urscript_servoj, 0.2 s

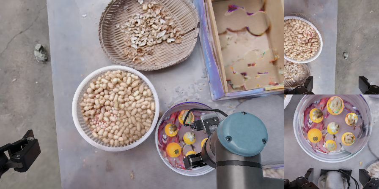R joints 76 -117 127 -83 -99 162, 231 -176 203, -30 -9 -95, 10 -99 6, 88. L joints 73 -126 113 -102 -83 -15, 370 273 407, 45 0 -89, 1 100 0, 87. Camera 359 39 878, 13 -8 -99, -13 -99 6
servoj([1.3184, -2.0490, 2.2102, -1.4542, -1.7314, 2.8261]) # right
rq_move(0) # right
servoj([1.2761, -2.2030, 1.9670, -1.7842, -1.4446, -0.2542]) # left
rq_move(0) # left

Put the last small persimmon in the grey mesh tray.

halt
